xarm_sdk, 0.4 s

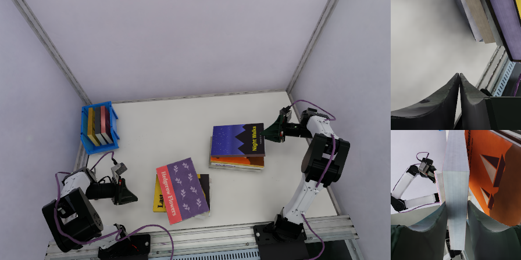R 377 -300 163, 38 89 -27, -2 -28 -96, 23. L 167 262 86, 17 -83 -53, -59 -51 63, 0. Camera -101 14 976, 54 -2 -84, -7 -100 -2
right.set_servo_cartesian([376.6, -299.6, 163.0, -105.6, -5.0, -21.8])
right.set_gripper_position(227)
left.set_servo_cartesian([166.6, 261.9, 85.6, 130.0, -35.2, -14.6])
left.set_gripper_position(0)

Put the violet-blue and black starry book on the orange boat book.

right.set_servo_cartesian([372.0, -299.4, 147.5, -105.4, -2.6, -21.8])
right.set_gripper_position(451)
left.set_servo_cartesian([166.5, 261.9, 85.4, 130.0, -35.2, -14.6])
